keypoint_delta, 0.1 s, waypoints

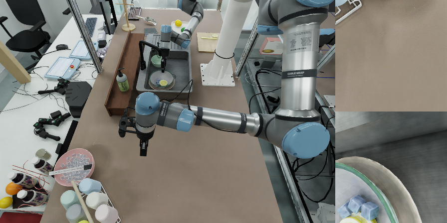R -30 921 1062, -7 89 -45, 14 45 88, 28. L -104 728 333, -13 99 -1, 0 1 100, 87. Camera 1003, 0 81 58, 100 -1 0

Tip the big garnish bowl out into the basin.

R500505496501504506499499498
